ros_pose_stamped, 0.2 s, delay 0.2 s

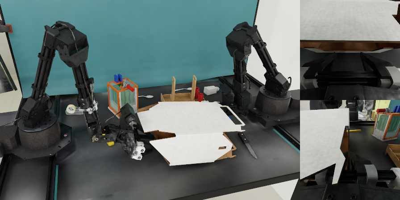R -17 -102 57, 1 100 -4, 100 -1 0, 2. L -116 85 48, 1 -94 -34, -100 0 -1, 60. Camera -811 277 627, 84 -21 -49, -24 -97 0
right_pose: {position: {x: -0.0170, y: -0.1023, z: 0.0571}, orientation: {x: -0.512, y: -0.509, z: -0.491, w: 0.488}}
right_gripper: {position: 0.0024}
left_pose: {position: {x: -0.1160, y: 0.0855, z: 0.0481}, orientation: {x: 0.578, y: -0.579, z: 0.410, w: 0.404}}
left_gripper: {position: 0.0603}

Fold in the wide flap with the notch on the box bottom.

right_pose: {position: {x: -0.0169, y: -0.1012, z: 0.0549}, orientation: {x: -0.516, y: -0.513, z: -0.487, w: 0.484}}
right_gripper: {position: 0.0000}
left_pose: {position: {x: -0.1186, y: 0.0919, z: 0.0718}, orientation: {x: 0.560, y: -0.554, z: 0.436, w: 0.435}}
left_gripper: {position: 0.0610}
